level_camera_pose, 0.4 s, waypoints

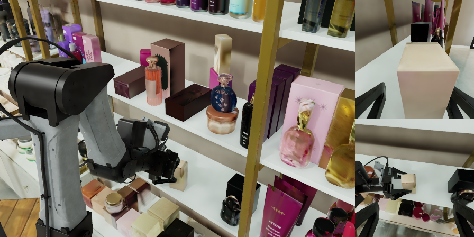R -51 549 683, 41 51 76, 88 0 -47, 96. L -8 738 831, 92 9 -38, -38 1 -93, 77. Camera 487, 0 53 85, 100 1 0
R487637421541551576588500453096 L498684458592509462462501407077

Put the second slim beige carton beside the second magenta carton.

R487637421541551576588500453098 L498686456592509461461500408078
